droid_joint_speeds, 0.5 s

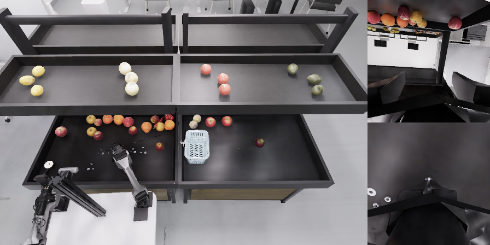R joints 29 130 -78 3 37 -4, 363 -84 48, 9 6 -99, -51 86 1, 3. L joints 3 0 2 6 14 -10, 182 312 276, 99 8 -15, -9 99 -9, 86. Camera -445 -565 1627, 60 -2 -80, -4 -100 0

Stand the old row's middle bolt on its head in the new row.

[0.01, 0.03, 0.04, 0.02, -0.07, -0.02, 1.00, 0.00, 0.00, 0.00, 0.00, 0.00, 0.00, 0.00]
